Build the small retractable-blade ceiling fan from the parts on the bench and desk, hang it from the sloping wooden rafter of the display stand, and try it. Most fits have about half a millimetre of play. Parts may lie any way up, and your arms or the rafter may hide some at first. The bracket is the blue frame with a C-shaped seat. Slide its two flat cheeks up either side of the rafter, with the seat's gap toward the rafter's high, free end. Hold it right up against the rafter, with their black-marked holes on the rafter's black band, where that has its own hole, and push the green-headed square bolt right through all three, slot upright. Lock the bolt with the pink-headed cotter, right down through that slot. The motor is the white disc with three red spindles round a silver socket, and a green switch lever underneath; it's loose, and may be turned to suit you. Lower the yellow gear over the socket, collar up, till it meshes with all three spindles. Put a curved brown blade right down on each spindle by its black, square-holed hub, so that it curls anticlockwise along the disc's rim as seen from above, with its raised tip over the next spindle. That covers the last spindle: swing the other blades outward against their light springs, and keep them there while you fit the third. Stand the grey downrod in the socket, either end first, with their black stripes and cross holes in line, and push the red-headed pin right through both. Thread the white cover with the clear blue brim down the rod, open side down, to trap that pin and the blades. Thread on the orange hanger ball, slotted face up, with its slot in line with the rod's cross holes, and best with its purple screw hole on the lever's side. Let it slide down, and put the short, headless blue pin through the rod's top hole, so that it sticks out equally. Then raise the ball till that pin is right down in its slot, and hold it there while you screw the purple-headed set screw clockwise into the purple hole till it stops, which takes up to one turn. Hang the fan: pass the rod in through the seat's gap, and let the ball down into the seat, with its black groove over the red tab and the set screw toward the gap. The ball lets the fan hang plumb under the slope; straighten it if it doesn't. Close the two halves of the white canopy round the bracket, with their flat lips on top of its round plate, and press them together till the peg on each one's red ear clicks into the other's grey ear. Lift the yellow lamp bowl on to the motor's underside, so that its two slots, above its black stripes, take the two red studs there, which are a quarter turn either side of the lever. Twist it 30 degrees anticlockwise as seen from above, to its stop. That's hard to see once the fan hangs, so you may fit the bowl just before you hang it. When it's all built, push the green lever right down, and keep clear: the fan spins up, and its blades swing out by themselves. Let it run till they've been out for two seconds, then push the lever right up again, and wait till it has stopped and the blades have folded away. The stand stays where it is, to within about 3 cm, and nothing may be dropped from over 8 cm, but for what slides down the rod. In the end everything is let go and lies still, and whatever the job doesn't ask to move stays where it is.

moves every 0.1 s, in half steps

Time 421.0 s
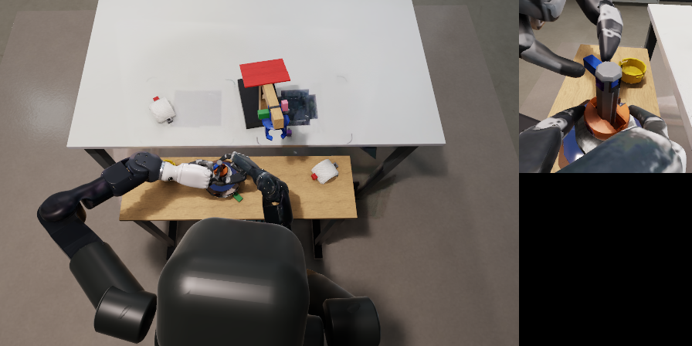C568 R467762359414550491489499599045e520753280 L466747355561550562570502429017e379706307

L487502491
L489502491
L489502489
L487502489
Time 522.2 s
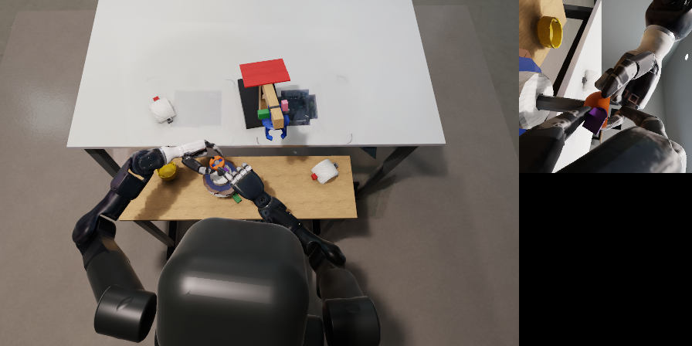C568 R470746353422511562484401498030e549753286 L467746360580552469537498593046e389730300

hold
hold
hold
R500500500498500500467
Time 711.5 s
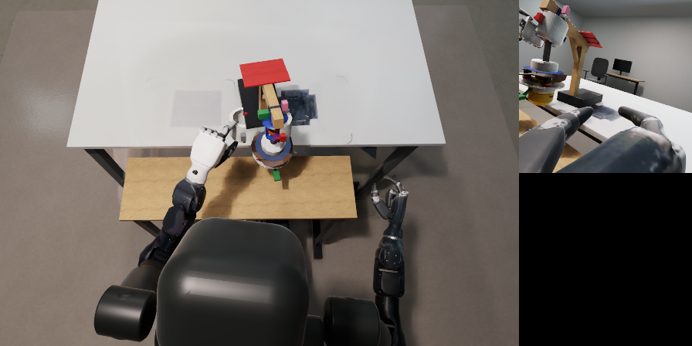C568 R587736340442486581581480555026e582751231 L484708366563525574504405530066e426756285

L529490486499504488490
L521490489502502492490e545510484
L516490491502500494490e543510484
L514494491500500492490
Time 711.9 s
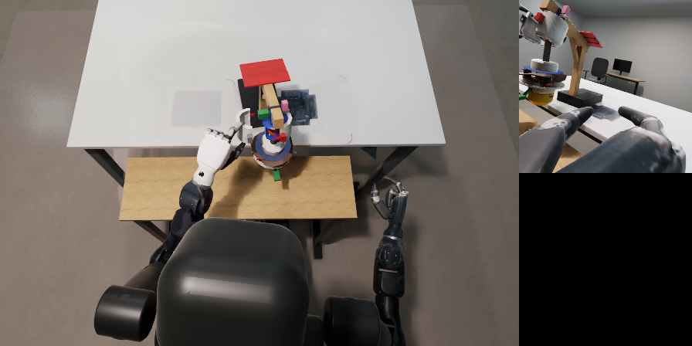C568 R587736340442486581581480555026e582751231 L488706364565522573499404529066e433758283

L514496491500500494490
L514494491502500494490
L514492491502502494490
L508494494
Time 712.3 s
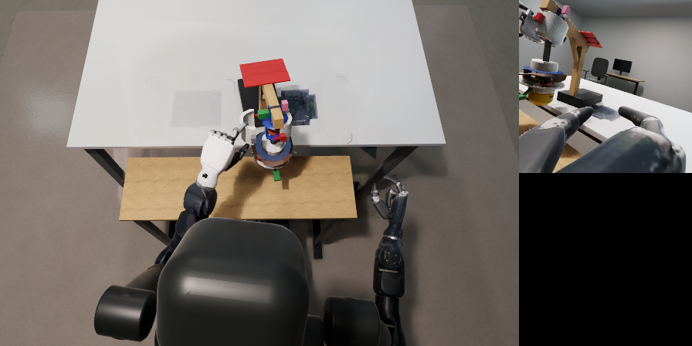C568 R587736340442486581581480555026e582751231 L490706363566520572497404529066e436758282

Le516502491
Le512502493
hold
hold
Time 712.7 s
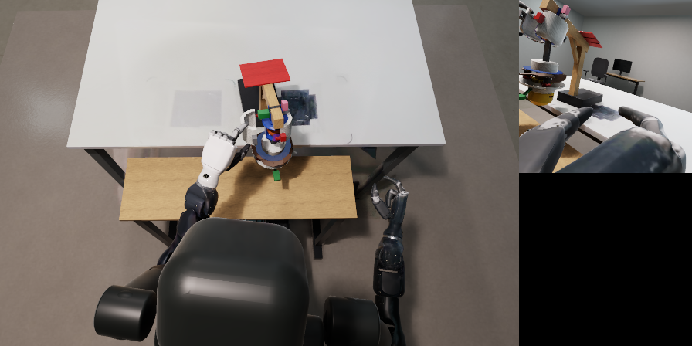C568 R587736340442486581581480555026e582751232 L491705362566519572496404529066e438758281

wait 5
R474488507504500492510
R449474515507498484510
R435462519509496481506
R431456522513494477511
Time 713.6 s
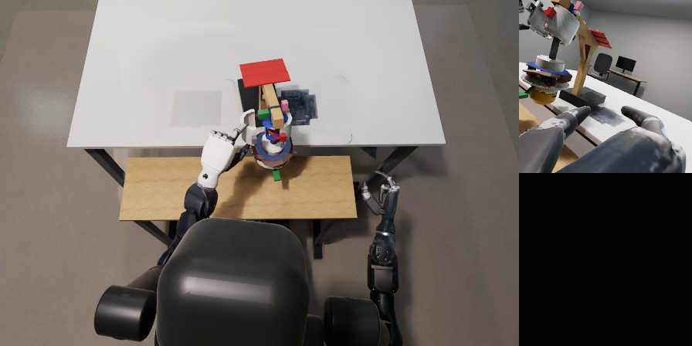C568 R578731343439491579577467555034e581752234 L491705362566519572496404529066e438758281

R427450522516494471511
R427450522516494469515
R431450520516494469512
R437452519518494469515
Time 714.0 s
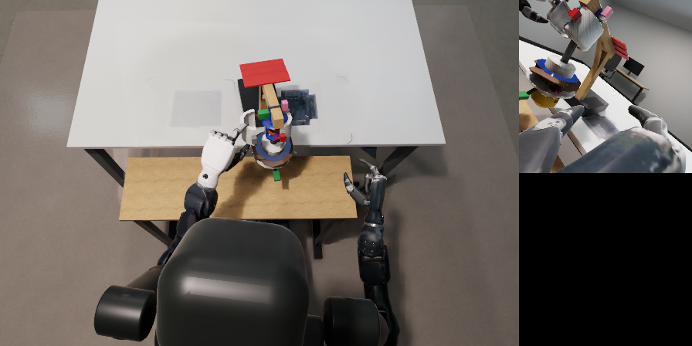C568 R564723347435498576564445554049e580753241 L491705362566519572496404529066e438758281

R439454517518494469511
R439456517516494467514
R441456517516494467511
R443456519518494467515
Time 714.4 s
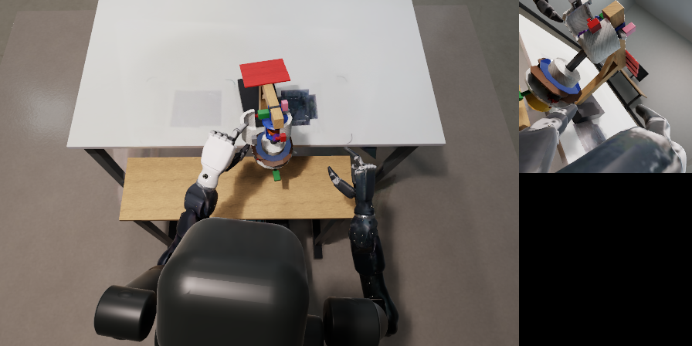C568 R552716350433505574548427548064e581753249 L491705362566519572496404529066e438758281

R443458519516492467511
R443462519516492465515
R443462519516494465511
R443466523516494465506
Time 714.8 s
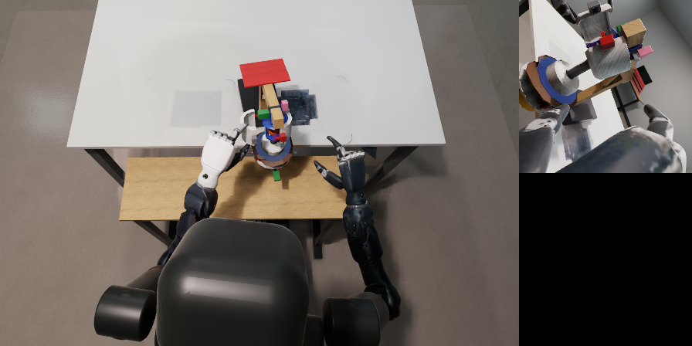C568 R540710353432514572526413542078e583751259 L491705362566519572496404529066e438758281

R443468525516492465500
R445474529516492467500
R452478531514494471500
R459484524511494477500
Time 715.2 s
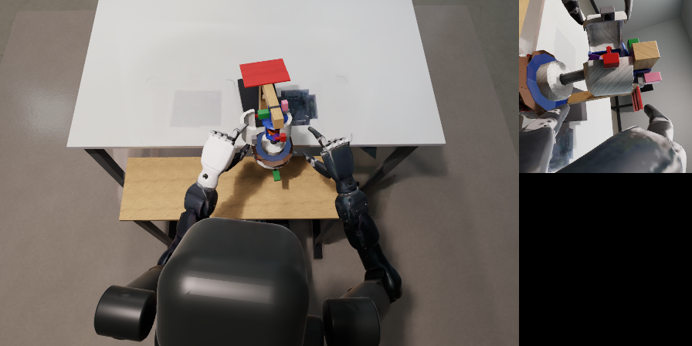C568 R531706358433522571505406534078e584747270 L491705362566519572496404529066e438758281

R467490522507496488500
R473498519504496494500
R479500517
R481500513502498498500
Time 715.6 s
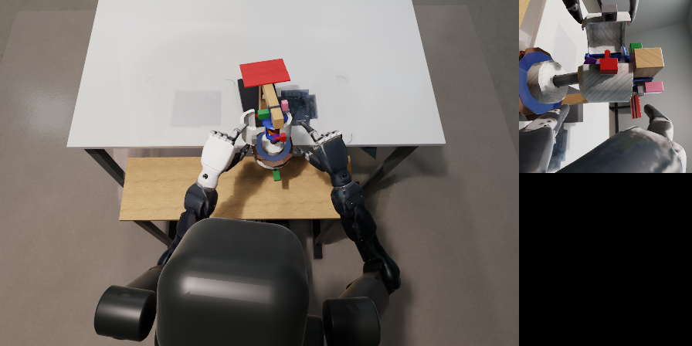C568 R527706362434524571500405532078e583746275 L491705362566519572496404529066e438758281

R483502511504498496500
R485502511
R487500511
R486500509
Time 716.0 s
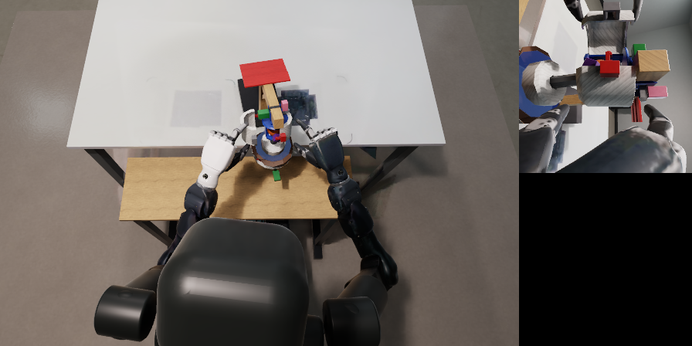C568 R524707364434525571498405531078e582746277 L491705362566519572496404529066e438758281

R486500507502500498500
R492500504
R496500500
hold
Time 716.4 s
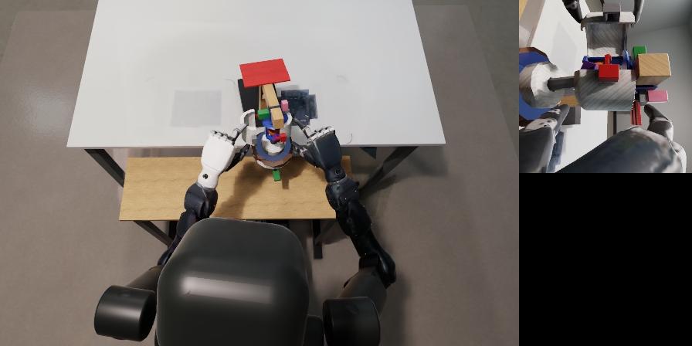C568 R523707365434525571497405530078e581746279 L491705362566519572496404529066e438758281

hold
R492504506
R487506513
R488502509500498502500
R490498507
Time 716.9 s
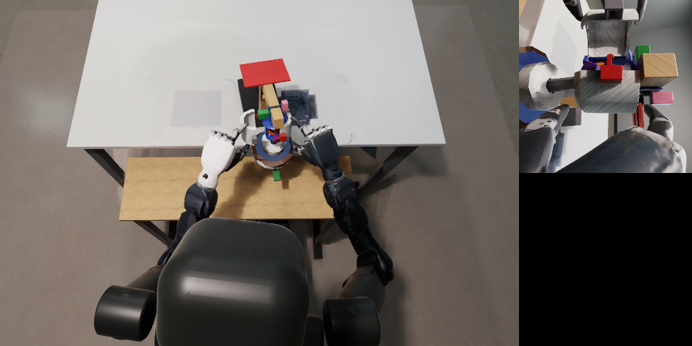C568 R522708367434525571497405531078e580746280 L491705362566519572496404529066e438758281

R490500509
R488502509
R486502509
R486500509
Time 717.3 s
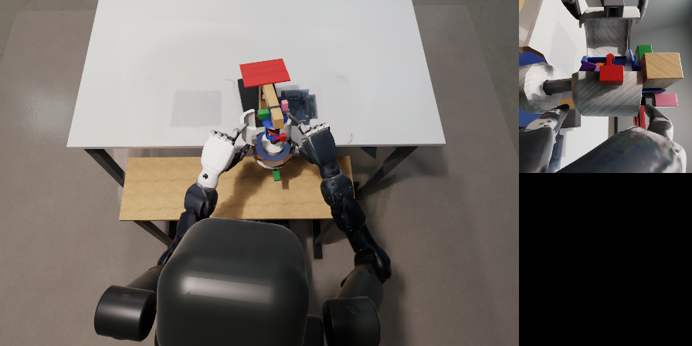C568 R520709368434525571497405531078e578746281 L491705362566519572496404529066e438758281

R486500509
R490500505
R494498500
hold
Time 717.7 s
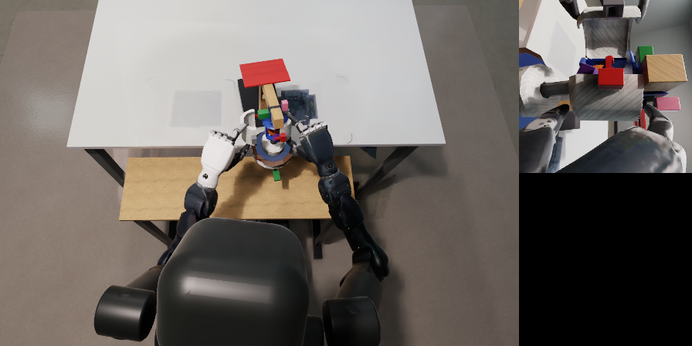C568 R519709369434525571497405531078e577746282 L491705362566519572496404529066e438758281

hold
hold
R498498500502500500460
R500498500502500500460
R500500500500500500460
